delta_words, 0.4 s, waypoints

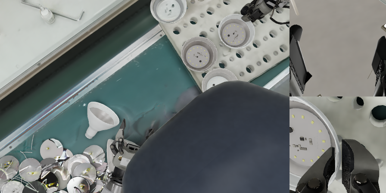R 328 938 414, -39 92 -8, 51 29 81, 6. L -18 795 50, 29 -21 93, -95 0 30, 66. Camera 1049, 0 99 16, 100 0 0

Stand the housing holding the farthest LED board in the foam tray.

R down 9 tipaway 0 close 6 L right 0 open 1
